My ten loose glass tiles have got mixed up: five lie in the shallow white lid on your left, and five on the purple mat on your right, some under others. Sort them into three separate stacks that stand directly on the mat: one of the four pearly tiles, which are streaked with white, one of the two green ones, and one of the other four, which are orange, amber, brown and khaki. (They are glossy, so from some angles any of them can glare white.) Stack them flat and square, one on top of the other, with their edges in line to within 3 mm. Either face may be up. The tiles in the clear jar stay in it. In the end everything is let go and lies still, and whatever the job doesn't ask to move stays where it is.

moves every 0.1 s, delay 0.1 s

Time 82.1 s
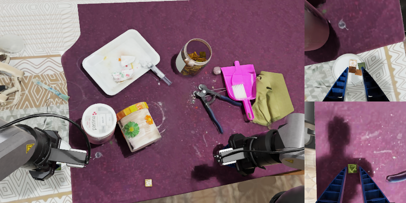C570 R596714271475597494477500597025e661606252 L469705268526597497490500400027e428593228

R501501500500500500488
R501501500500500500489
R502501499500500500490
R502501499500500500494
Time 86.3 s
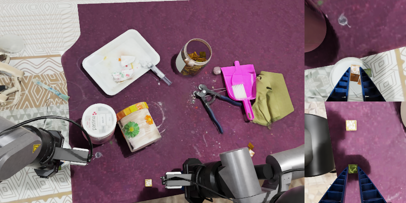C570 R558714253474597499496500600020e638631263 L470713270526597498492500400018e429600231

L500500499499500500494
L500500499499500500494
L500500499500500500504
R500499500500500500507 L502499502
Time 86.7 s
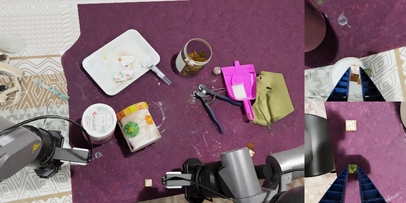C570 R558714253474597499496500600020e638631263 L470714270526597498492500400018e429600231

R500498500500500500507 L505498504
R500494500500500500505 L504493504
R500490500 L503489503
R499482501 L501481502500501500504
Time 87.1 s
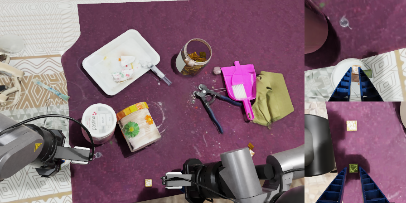C570 R558712253475597499497500600027e638630264 L470712270525597497492499400012e429599231

R499476501 L501475502
R500500500 L500500500500500500504
R500500500 L500500500500500500504
R502498496 L501497497499500500504
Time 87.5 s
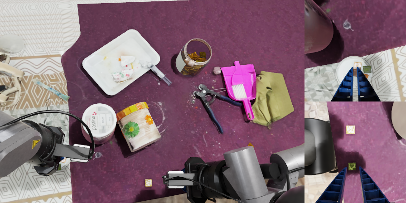C570 R558709253474597499497500600027e638628265 L470708271525597497492499400006e429597230

R498494500 L500494501500500500504
L501498501500500500504
L501499502501500500504
L500499502
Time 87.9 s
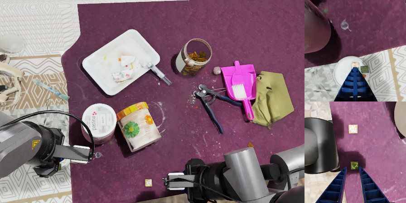C570 R558708252474597499496500600027e638628265 L470707270525597497492499400000e429596230

hold
hold
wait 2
R500498502 L500498499500501499527
R500496503 L499497498500501499527
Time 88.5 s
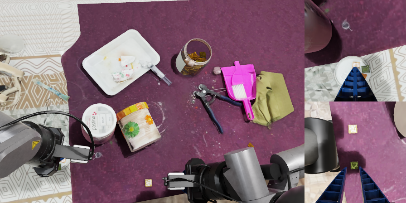C570 R558708252474597499497500600027e638628265 L470707270525597497492499400004e429596230

R500495503 L498497498501500500518
R500497502 L499498499
Re499495504
hold
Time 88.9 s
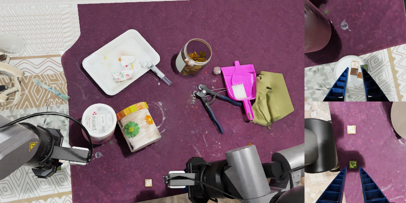C570 R558706253474597499497500600027e638627265 L470706270526597498491500400026e428595229

hold
hold
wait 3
L500504500500502500500
L501509500500504500500
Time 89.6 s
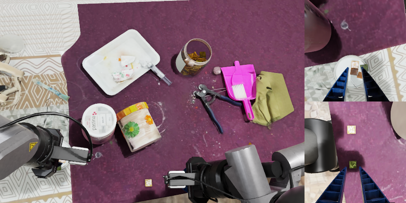C570 R558706253474597499496500600027e638626266 L470706270526597498491500400026e428595229

L501507499
L500507498499502500500
L500507499
L500508498499502500500
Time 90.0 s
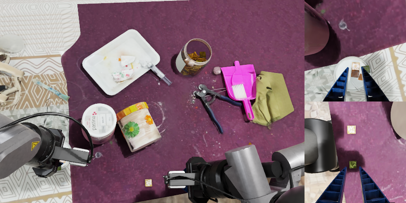C570 R558706253474597499496500600027e638626266 L470709270526597497487500401026e429597230

L500507498
L499507499
L499507499
L499506499
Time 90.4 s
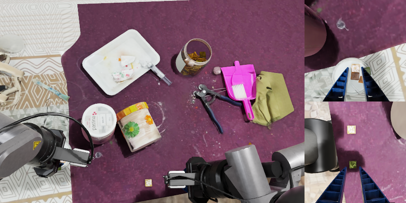C570 R558706253474597499496500600027e638626266 L470711270526597496485500401026e429599231

L500504498
L500502499
hold
hold
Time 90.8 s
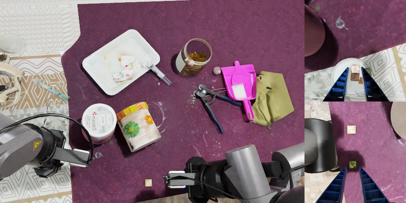C570 R558706253474597499496500600027e638626266 L470712270526597496485500401026e429600231

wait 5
L500502500
L500504500
L500505500
L500504500
L500503499
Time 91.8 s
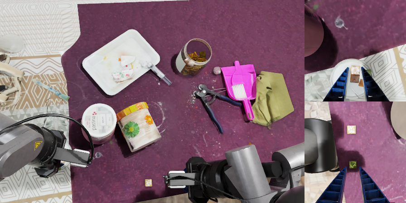C570 R558706253474597499496500600027e638626266 L470714270526597496485499401026e429601232

hold
L499501499500500500494
L500501500500500500494
L500501500500500500488
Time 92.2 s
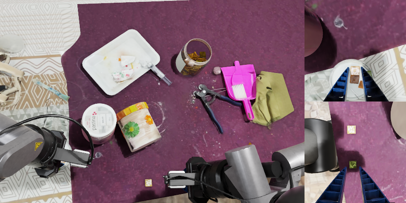C570 R558706253474597499496500600027e638626266 L470714270526597496485500401023e429601232

L500500500500500500488
L500500499500500500490
L500500499500500500490
L500500499500500500494
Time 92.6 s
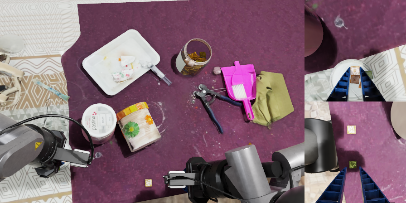C570 R558706253474597499496500600027e638626266 L470714270526597496485500401018e429601232

L500500499500500500494
L501500499500500500494
L502499499500500500504
L501494499
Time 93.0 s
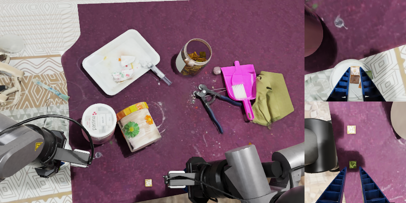C570 R558706253474597499496500600027e638626266 L471714270526597496485500401018e429601231

L500490499
L500481501
L501475503
L501483504
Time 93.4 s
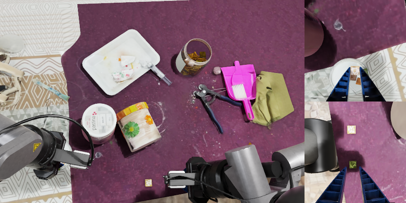C570 R558706253474597499496500600027e638626266 L470709268526597495485499401018e429598230

L501494504
L501498502
L500498502
L501499502
L501499502
L501499502
L501499502
L501499502
L500499502
L500499502
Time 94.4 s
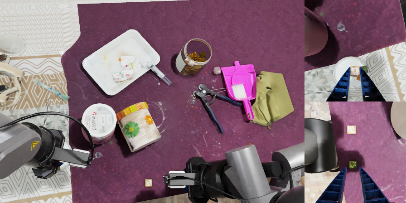C570 R558706253474597499496500600027e639625266 L471707269525597496485499401018e429596230

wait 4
R511498505500496500500 L512498497500499500500
R522496510500492500500 L523495494500497500500
R538494519500489500500 L541495488500496499500
R547493523500487500500 L549496485500495500500
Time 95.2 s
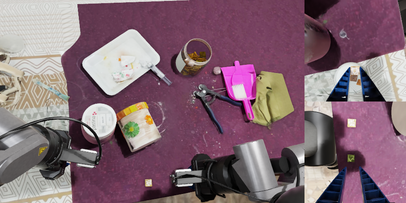C570 R564705255474596496487501599027e644620265 L477705268525597497490500401018e429597231

R553495528501488499500 L555498483500497499500
R552496527501488499500 L555499484500497499500
R552497527501489499500 L555501483500496499500
R552497526501489499500e521478476 L555503483500496499500
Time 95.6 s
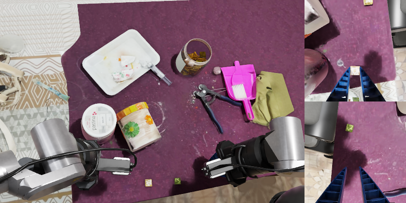C570 R585703264475596490466501594027e657604257 L498705262525597500498500400018e432605237

R553499526501490499500e517484477 L554505482500496499500e521548518
R552500525500490500500 L554506482499496499500e527552517
R552502525500489500500 L549505484499496499500
R552503526501488499500 L541505488500497499500
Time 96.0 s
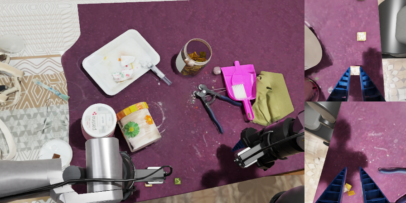C570 R608703275477596486447500585027e663597249 L521707255525597502507500400018e442623245

R546504521500489499500 L528505489500497499500
R538504517500491499500 L520505491
R527504512500493499500 L509504495
R518504508500495500500 L503502497e503495509
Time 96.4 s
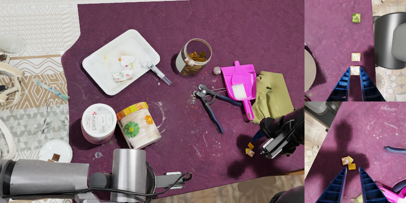C570 R623704282480597484436500577027e664596248 L530708253526596503509500400018e449631248

R507502504 L499501499e501492508
R502501500 L498500500
L499501499
L499501498
